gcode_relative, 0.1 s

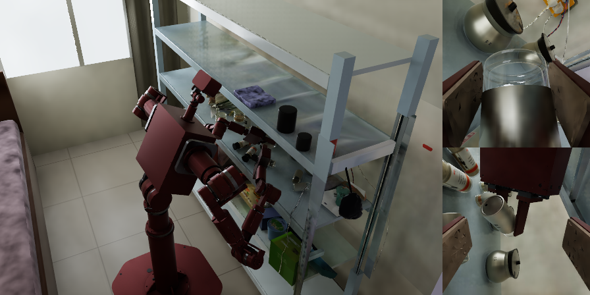R 537 -95 140, 60 80 -4, 23 -12 97, 63. L 652 -15 108, 72 -59 -37, -17 -66 73, 40. Base. Camera -416 -1362 1245, 41 72 -56, 87 -49 0

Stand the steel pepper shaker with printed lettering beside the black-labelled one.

T1 G91 G1 X0.4 Y14.2 Z-1.2 A-0.3 B-1.7 C-4.4 S63.9
T2 G91 G1 X-6.9 Y-2.2 Z9.0 A-7.3 B3.9 C-2.3 S27.5
